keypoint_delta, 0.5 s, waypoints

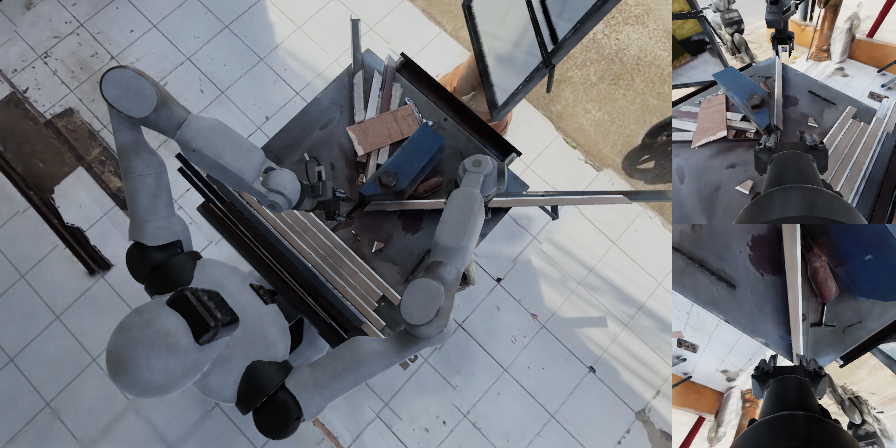R 445 1132 274, 39 92 -3, 7 0 100, 45. L 53 1105 262, 63 78 1, 2 0 -100, 42. Camera 1219, 0 98 20, 100 0 0

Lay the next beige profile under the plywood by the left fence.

R500500500499500505499500496 L495533516489499475516494472
